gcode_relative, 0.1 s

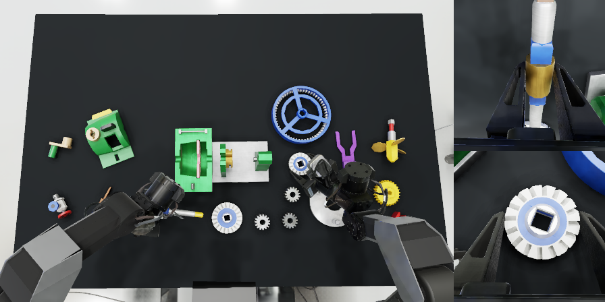R 402 -205 16, 57 52 -63, 68 -73 1, 63. L 280 189 64, 5 8 -100, 99 -13 4, 22. Camera 325 3 853, 14 0 -99, 0 -100 0

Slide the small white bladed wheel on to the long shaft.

T1 G91 G1 X0.0 Y0.0 Z0.0 A0.0 B0.0 C0.0 S22.1
T2 G91 G1 X3.4 Y-3.9 Z9.6 A1.5 B-1.5 C-3.4 S0.0
